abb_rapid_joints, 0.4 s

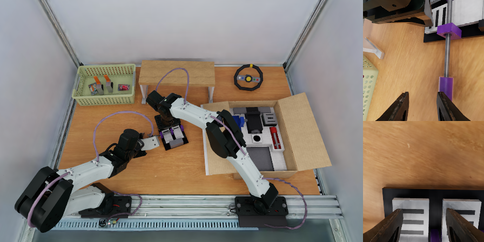R joints 49 139 118 -58 5 28, 353 75 29, 19 9 -98, 35 -94 -1, 43. L joints -32 66 16 10 -11 49, 273 174 67, 74 -24 -63, -67 -34 -66, 28. Camera -167 3 961, 50 0 -86, 0 -100 0
T_ROB_R: MoveAbsJ [48.8,139.3,118.5,-57.9,5.3,27.7], vmax, fine, tool0;
T_ROB_R: g_MoveTo 43.4;
T_ROB_L: MoveAbsJ [-31.9,66.0,16.2,10.1,-11.0,49.1], vmax, fine, tool0;
T_ROB_L: g_MoveTo 28.5;

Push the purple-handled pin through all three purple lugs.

T_ROB_R: MoveAbsJ [48.6,140.0,117.7,-58.2,4.8,27.7], vmax, fine, tool0;
T_ROB_R: g_MoveTo 44.0;
T_ROB_L: MoveAbsJ [-24.7,58.5,10.4,4.0,-6.0,56.3], vmax, fine, tool0;
T_ROB_L: g_MoveTo 27.1;
